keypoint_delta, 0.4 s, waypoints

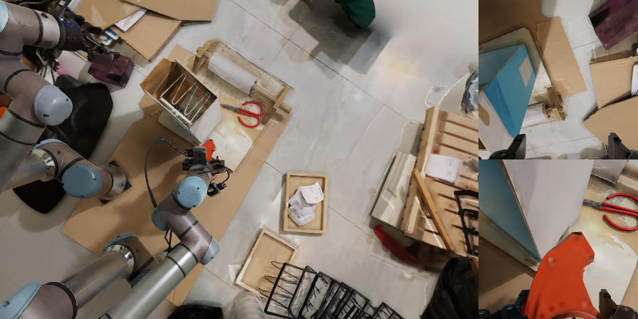R -119 1036 89, 3 92 38, 100 -1 -5, 76. L -376 777 404, 40 87 28, -59 0 81, 88. Camera 1204, 0 100 8, 100 0 0

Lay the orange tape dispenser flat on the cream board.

R590573586524497494444499514
